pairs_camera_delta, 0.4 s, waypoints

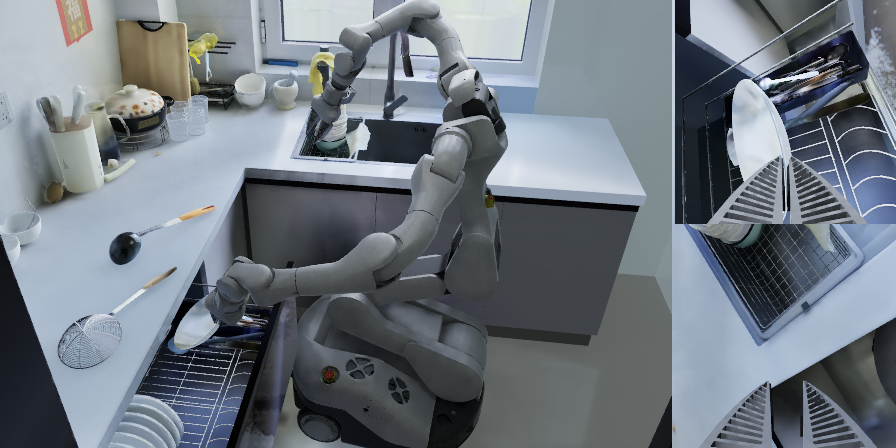R -79 -299 2152, -37 58 72, 63 73 -26, 29. L -321 265 1728, -30 43 85, 81 58 -1, 4. Base. Camera 1109, 0 -83 -56

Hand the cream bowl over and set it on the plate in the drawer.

R: position x=+14 y=-58 z=+86 rotation rx=-2.4 ry=+9.2 rz=+0.6 grip=-1 | L: position x=-24 y=+66 z=-14 rotation rx=-10.0 ry=-10.5 rz=-7.9 grip=-4 | base forward=+0 left=+0 turn_left=+0.0
